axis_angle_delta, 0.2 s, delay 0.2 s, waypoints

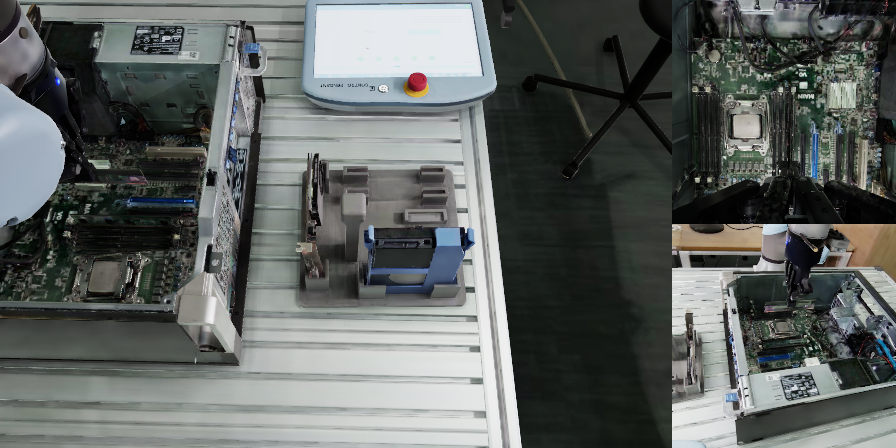R 401 -67 190, 0 0 -100, 100 0 0, 2. Camera 60 -361 734, 46 2 -89, 2 -100 -1

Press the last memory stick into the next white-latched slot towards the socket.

position: -0.7 0.4 -11.5; rotation: 0.43 0.85 -0.30 0.2; gripper: 0.0
